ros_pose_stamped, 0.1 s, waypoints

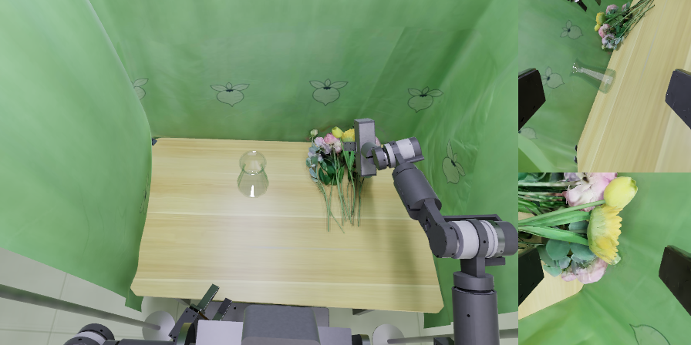R 662 -260 213, 62 -6 -78, 78 15 61, 86. L 173 141 124, 88 -46 -8, -26 -35 -90, 86. Camera 39 35 1246, 43 1 -90, 5 -100 1
right_pose: {position: {x: 0.6616, y: -0.2599, z: 0.2129}, orientation: {x: 0.621, y: 0.711, z: 0.193, w: 0.268}}
right_gripper: {position: 0.0857}
left_pose: {position: {x: 0.1727, y: 0.1408, z: 0.1243}, orientation: {x: -0.509, y: 0.528, z: -0.645, w: 0.215}}
left_gripper: {position: 0.0860}

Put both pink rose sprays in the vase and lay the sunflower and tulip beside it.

right_pose: {position: {x: 0.7107, y: -0.2599, z: 0.1567}, orientation: {x: 0.622, y: 0.711, z: 0.192, w: 0.267}}
right_gripper: {position: 0.0855}
left_pose: {position: {x: 0.1727, y: 0.1409, z: 0.1242}, orientation: {x: -0.509, y: 0.528, z: -0.644, w: 0.215}}
